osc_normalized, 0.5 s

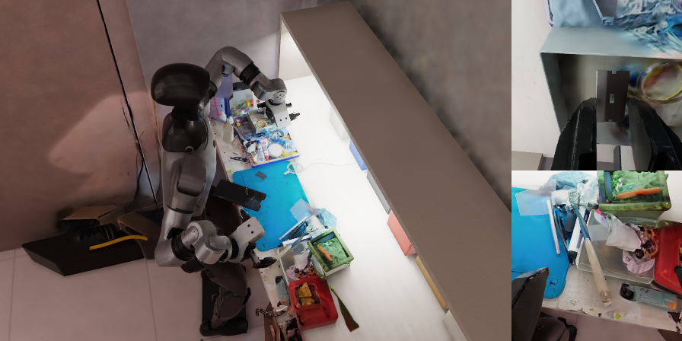R 172 -273 153, 74 32 -59, 39 -92 0, 81. L 249 269 66, -3 27 -96, -97 -26 -4, 18. Camera 101 -850 1196, 5 62 -78, 100 -8 0

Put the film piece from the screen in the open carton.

[0.000, 0.000, 0.000, 0.000, 0.000, 0.000, -1.00, 0.000, 0.000, 0.000, -0.003, 0.000, 0.008, 0.19]
